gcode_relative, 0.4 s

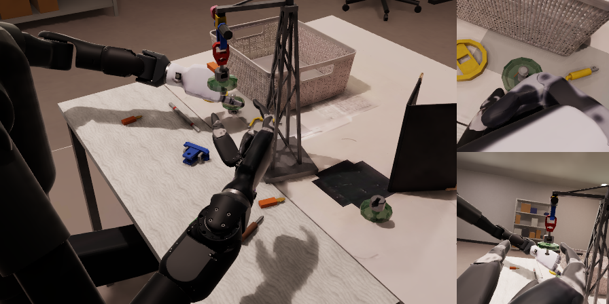R 401 -143 254, 0 93 36, 99 -5 14, 69, tips 6 79 173, 7 164 178, -12 101 122, -23 102 121, -37 101 123. L 574 202 57, 62 15 -77, 36 -93 11, 74, tips 29 91 164, 30 183 167, 30 111 106, 50 114 101, 65 118 97. Camera 47 -779 683, 39 72 -58, 88 -48 -1

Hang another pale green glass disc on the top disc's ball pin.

T1 G91 G1 X0.0 Y0.0 Z0.0 A0.0 B0.0 C0.0 S75.8
T2 G91 G1 X8.3 Y9.2 Z1.1 A4.2 B-1.7 C0.0 S80.2
